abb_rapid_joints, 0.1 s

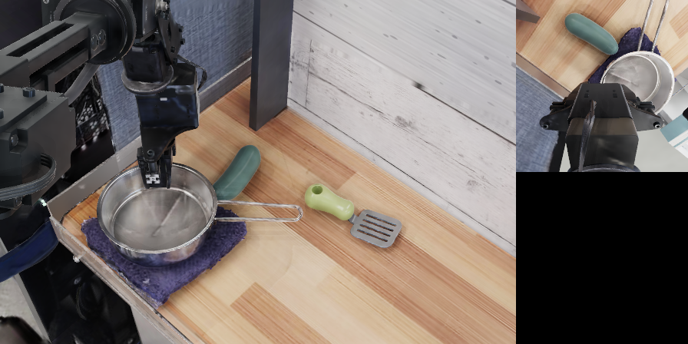R joints 33 27 0 -1 65 78, 310 202 46, -6 -6 -100, -71 -70 9, 31. Camera 87 -124 528, 45 42 -79, 69 -73 0
MoveAbsJ [33.5,27.3,-0.4,-0.9,64.9,78.1], vmax, fine, tool0;
g_MoveTo 31.3;

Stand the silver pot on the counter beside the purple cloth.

MoveAbsJ [33.2,27.6,0.2,-0.8,64.2,77.9], vmax, fine, tool0;
g_MoveTo 0.0;
